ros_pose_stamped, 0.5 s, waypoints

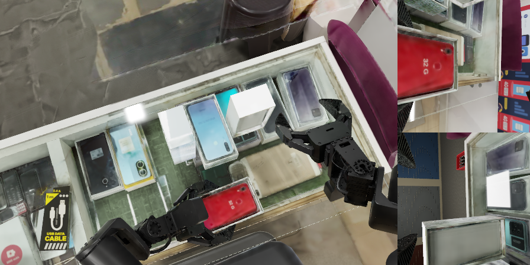R 396 -300 184, 87 0 -50, 0 100 0, 95. L 236 -88 51, 2 -82 -58, -100 -3 1, 89. Camera 164 21 1052, 26 -9 -96, -34 -94 0
right_pose: {position: {x: 0.3957, y: -0.2997, z: 0.1844}, orientation: {x: 0.001, y: 0.865, z: 0.001, w: 0.502}}
right_gripper: {position: 0.0945}
left_pose: {position: {x: 0.2362, y: -0.0883, z: 0.0515}, orientation: {x: 0.639, y: -0.616, z: 0.329, w: 0.322}}
left_gripper: {position: 0.0886}

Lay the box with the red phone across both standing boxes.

right_pose: {position: {x: 0.3959, y: -0.2997, z: 0.1848}, orientation: {x: 0.002, y: 0.864, z: 0.001, w: 0.503}}
right_gripper: {position: 0.0946}
left_pose: {position: {x: 0.3383, y: -0.1103, z: 0.2159}, orientation: {x: 0.634, y: -0.619, z: 0.330, w: 0.325}}
left_gripper: {position: 0.0781}
